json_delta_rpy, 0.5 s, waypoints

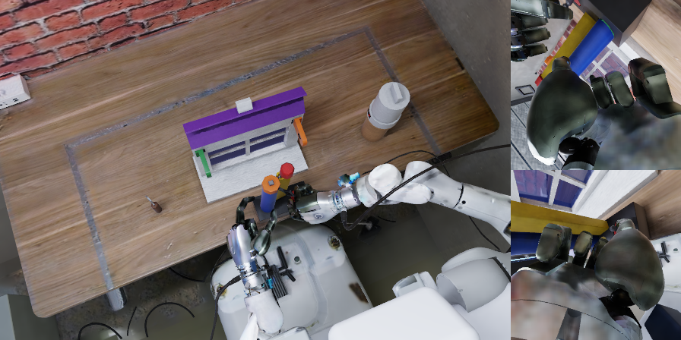R 353 -76 79, 49 10 -86, 20 -98 0, 35, tips 41 -139 241, 42 -185 242, 32 -140 150, 53 -143 142, 67 -149 120. L 350 34 128, 58 -81 -3, 81 58 0, 54, tips -12 135 241, -11 201 239, 4 149 142, 22 153 132, 41 163 118. Camera 101 162 1357, 28 -12 -95, -39 -92 0

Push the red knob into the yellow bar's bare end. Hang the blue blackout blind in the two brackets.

{"right": {"position": {"x": 8.6, "y": 1.0, "z": -15.3}, "rotation": {"roll": 0.1, "pitch": 0.2, "yaw": -0.2}, "grip": 0.35, "index": {"index_x": 0.0, "index_y": -0.1, "index_z": 0.0}, "middle": {"middle_x": -0.1, "middle_y": -0.1, "middle_z": -0.1}}, "left": {"position": {"x": 11.2, "y": -16.5, "z": 0.4}, "rotation": {"roll": -0.2, "pitch": 0.0, "yaw": 0.5}, "grip": 0.60, "thumb": {"thumb_x": 0.1, "thumb_y": 0.4, "thumb_z": -0.1}, "index": {"index_x": 0.0, "index_y": -0.1, "index_z": 0.0}, "middle": {"middle_x": 0.0, "middle_y": 0.1, "middle_z": -0.1}, "ring": {"ring_x": 0.0, "ring_y": -0.1, "ring_z": 0.1}}}
